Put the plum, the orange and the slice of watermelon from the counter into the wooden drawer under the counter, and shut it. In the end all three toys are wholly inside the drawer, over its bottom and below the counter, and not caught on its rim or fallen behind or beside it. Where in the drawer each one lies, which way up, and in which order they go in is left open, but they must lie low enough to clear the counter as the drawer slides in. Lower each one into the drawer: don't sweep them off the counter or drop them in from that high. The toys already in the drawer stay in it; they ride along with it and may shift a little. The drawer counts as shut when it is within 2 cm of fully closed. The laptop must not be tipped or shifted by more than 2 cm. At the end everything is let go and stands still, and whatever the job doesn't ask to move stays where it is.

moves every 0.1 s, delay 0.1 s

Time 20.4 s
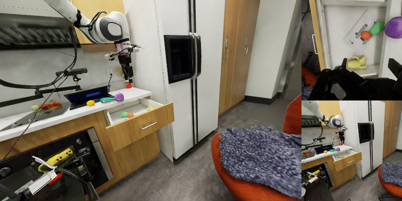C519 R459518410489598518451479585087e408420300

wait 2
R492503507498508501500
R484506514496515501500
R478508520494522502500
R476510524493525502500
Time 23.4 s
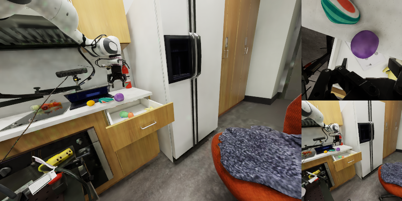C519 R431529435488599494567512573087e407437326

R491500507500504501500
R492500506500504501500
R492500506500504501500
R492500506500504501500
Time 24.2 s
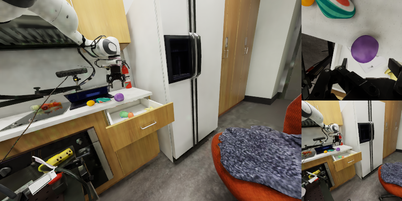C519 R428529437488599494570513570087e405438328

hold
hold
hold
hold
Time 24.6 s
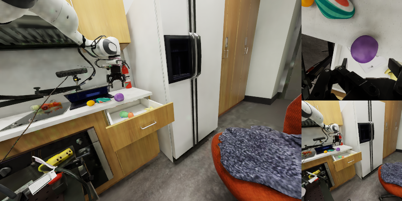C519 R428529437488599494570513570087e405438328

hold
R497505500497505494500
R494510502495510489500
R493517503493514483500
R493523503492515478500
R497530502493512481500
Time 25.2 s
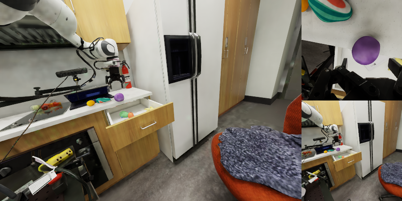C519 R426532437494599490578510561087e403439330

R502533500496508485500
R508532500498505490500
R513522500499502492500
R513517498500501494500
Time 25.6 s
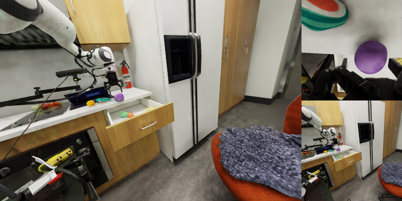C519 R423541437505599485585504553087e398443334

R511513498501500495500
R508512498501499496500
R507512497501499496500
R507512496501498496500
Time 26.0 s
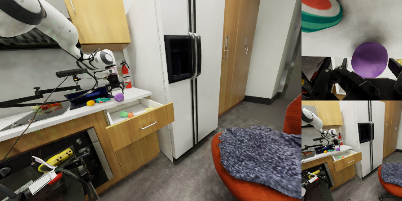C519 R424546437506599484586503552087e399445335

R507512496501498496500
R507512495501498496500
R507511495500498496500
R507509495500499496500
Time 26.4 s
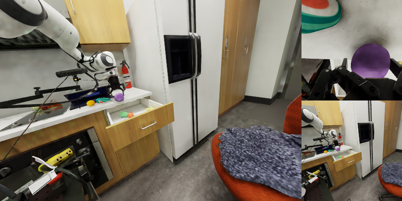C519 R425549437506599484586503552087e399445335

R506506496501499496500
R506503497501498496500
R506502497501498496500
R506501497501498496500
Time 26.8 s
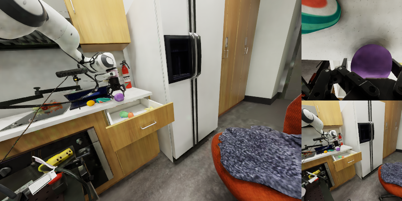C519 R425550437506599484586503551087e399446336

R506501497501498496500
R504501496
R501499496
R499497496
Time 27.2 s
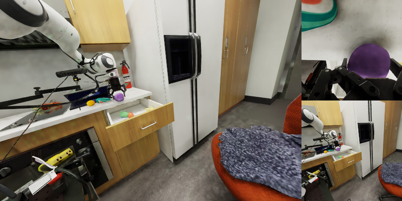C519 R427551437509598485585500553087e399445336

R498495497500500500460
R498495497500500501460
R499497498500500501460
R499499499500500501460
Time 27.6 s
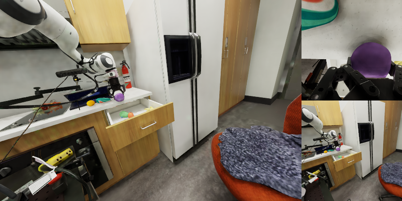C519 R426550436510598485585499553070e398444335

R500502499499500501460
R500502501500500501460
R500501501500500500460
hold
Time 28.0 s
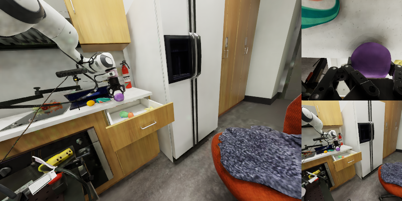C519 R426550436510598485585500553069e398444334

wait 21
R507487499
R514472497
R527469492
R536469485
R542474479499499502490
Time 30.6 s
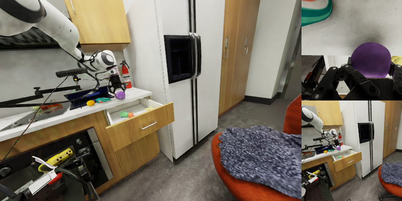C519 R431546437510599486586498552068e400444334

R543485474500498503490
R541493470501497504490
R538500467502497504490
R525502472503497504490
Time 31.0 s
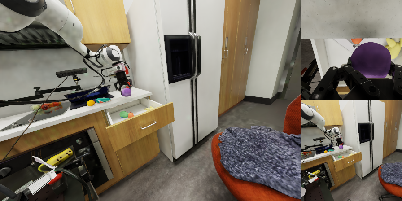C519 R446542433510599487586498551068e405442331

R519507468504498505490
R516511466505498506490
R516515461506498507490
R512511465505498506490
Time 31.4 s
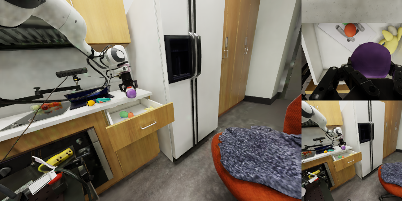C519 R456546427508599490586498551068e408440328

R508515462505498506490
R504518461505498506490
R503523458506498507490
R500518463505498506490
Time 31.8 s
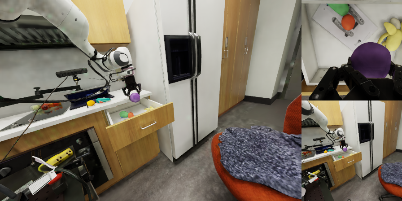C519 R462553419506600494586498552068e411437325

R497521464504499505490
R492524466504499505490
R488530465504499505490
R488523470503499504490
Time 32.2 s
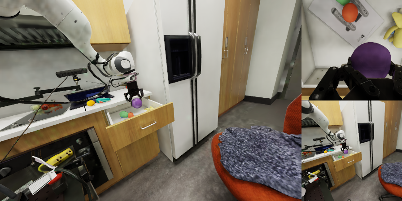C519 R464562412503600497585499552068e413436323

R488526474502499504490
R488530479502499503490
R489534482502499503490
R491532485502499503490
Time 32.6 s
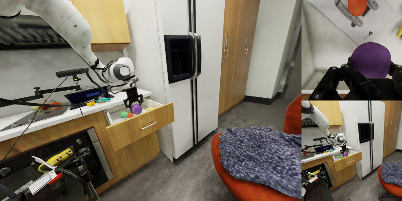C519 R462571406502600498585499552068e414437323

R494530488502499503490
R496526491502499503490
R497522492
R498518493
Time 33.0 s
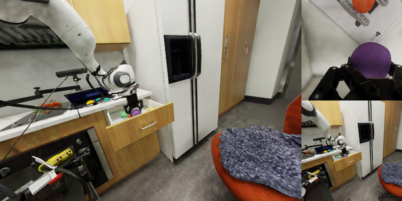C519 R461580404502600499585499552068e415440326

R498515493
R498512494
R498510494
R498509495
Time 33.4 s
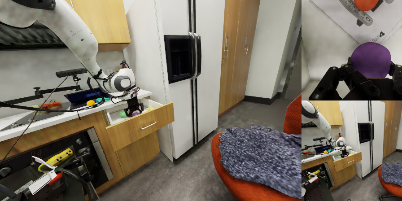C519 R460585403501600499585499552068e416442328

R499509495
R499508495
R500506495
R500503496
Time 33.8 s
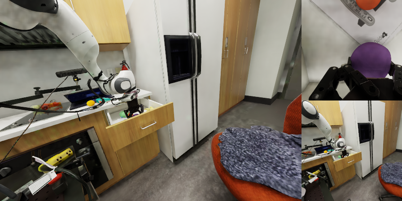C519 R460588403501600499585499552068e417443329

R500501496
R500500496
R500500496
R500500496
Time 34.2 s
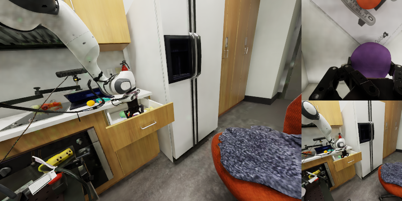C519 R460588403501600499585500552068e417444329

R500500496501500501518
R500500496500500500518
R499500496500500500518
R499500496500500500514
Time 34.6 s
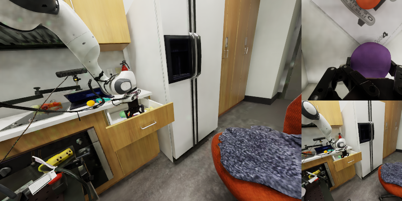C519 R460589403500600500585500553079e417444329

R499499497
R500498498
R500498498
R500497499
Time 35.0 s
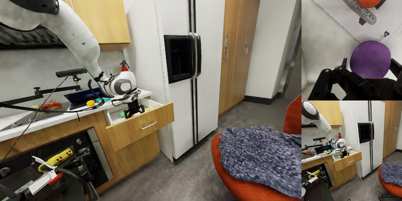C519 R460589402499600500585500553086e417444329

R499497499
R499497500
R499497500
R499497500
R499498499
R498499499
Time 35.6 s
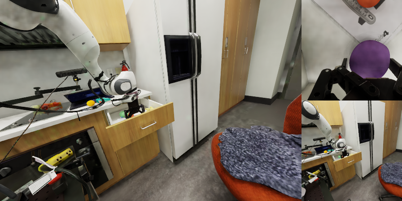C519 R460589402500600500585500552086e417444329

hold
hold
hold
hold
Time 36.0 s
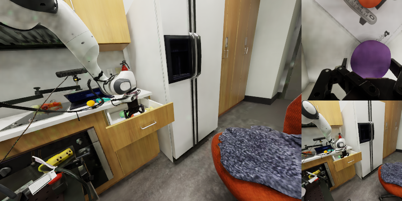C519 R460588402500600500585500553087e417443328

hold
R499481501500498501500
R497462503501496502500
R489442508504490505500
R480430512506485509500
R470431516508481512500
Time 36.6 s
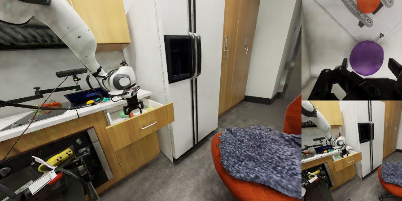C519 R459579404498600502582500557087e415439325

R465438519509479513500
R464449522509479513500
R465458525509478513500
R466465528509478513500
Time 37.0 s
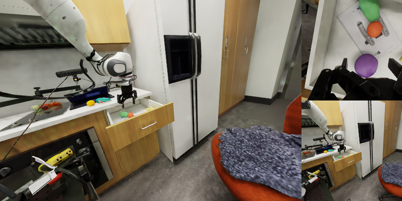C519 R448560410484598509568504573087e414431316

R468468532510478513500
R469471533509479513500
R469474533509480512500
R478481527507485510500
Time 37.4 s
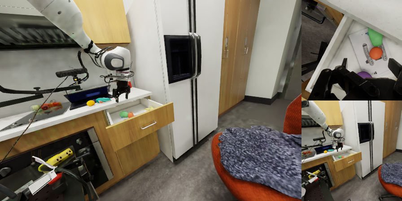C519 R436550417470594513549503587087e414429314

R477486528507485510500
R474489529507485511500
R478493528506487510500
R475494530506486510500
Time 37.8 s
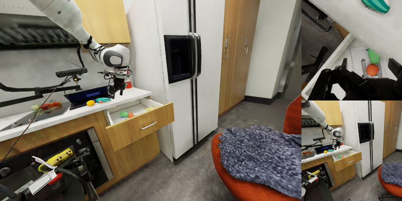C519 R426543423460590514534501594087e414430315

R473494531507485511500
R475494530507486510500
R473493531507487510500
R471493531506487511500
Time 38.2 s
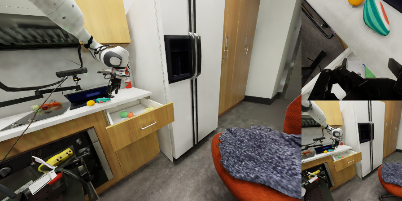C519 R416541428451586512519497598087e415433318

R469492531506487511500
R480495526505491509500
R484496524504493507500
R487497522503494507500
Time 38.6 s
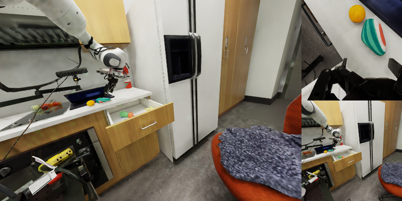C519 R406538434443582510507493599087e416436321

R487496520503494506500
R488496520503495506500
R490497519502496505500
R493498517502497505500
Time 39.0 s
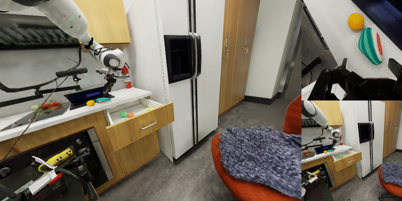C519 R401536437440579509501490600087e417438323

R494499516502498504500
R495500516502498504500
R495500515501498504500
R495500515501498504500
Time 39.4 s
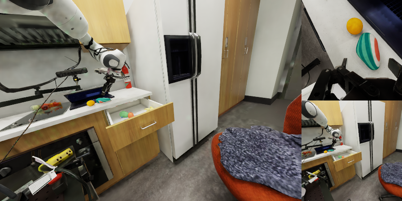C519 R398535438438578508499489599087e417439324

R498500514501498504500
R500501513501499504500
R503502511500500503500
R504502511
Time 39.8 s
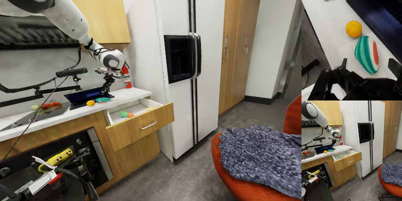C519 R396535439437578507497488599087e417440325

R504502510
R504502510
R504502509
R503501507
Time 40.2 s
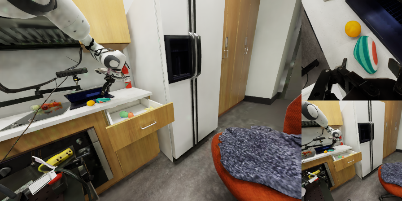C519 R396535440436577507497488599087e417441326

R503500504
R502498501
R501497499
R501498498
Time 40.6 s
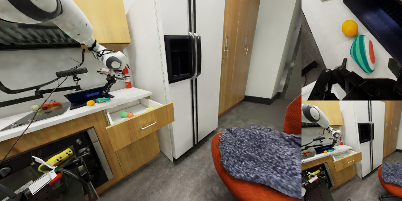C519 R397536443435575508497488599087e418443328

R500499497
R500500497
R500500497
R501501497
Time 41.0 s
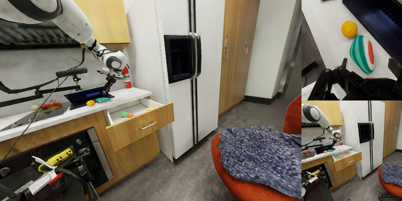C519 R396535443435575508498488599087e419443328

R501501496
R501501497
R501500497
R500500497
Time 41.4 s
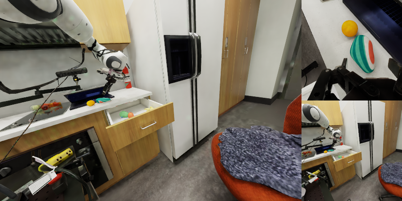C519 R397536443435576508498488599087e419443328

R500500497
R500499498
R500500498
hold
hold
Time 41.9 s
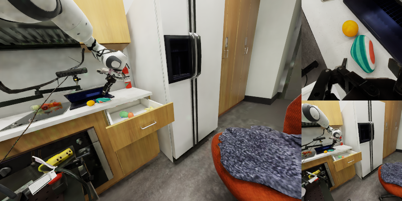C519 R397535442435576507498488599087e419443327

hold
hold
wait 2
R492512501501498500500
R483523502501496500500
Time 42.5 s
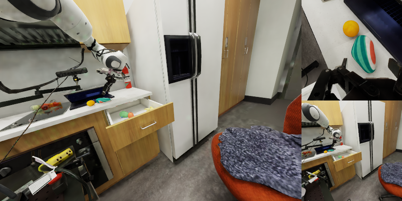C519 R396536442435576507497489599087e418443327

R482523503501496500500
R477527506502496500500
R477527508502496501500
R479526509502497501500
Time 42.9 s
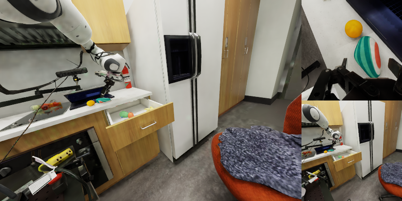C519 R392541440436577505496490599087e417443328

R485521508503497501500
R487518509503498501500
R489516508503498501500
R489515508503498501500
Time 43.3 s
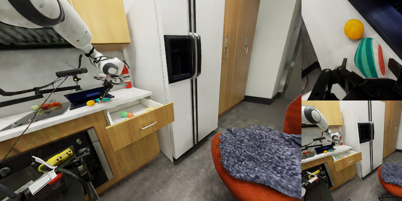C519 R388546441436577504495490599087e417445330

R488514508503498501500
R488514508503498501500
R488514508503498501500
R489514508503498501500
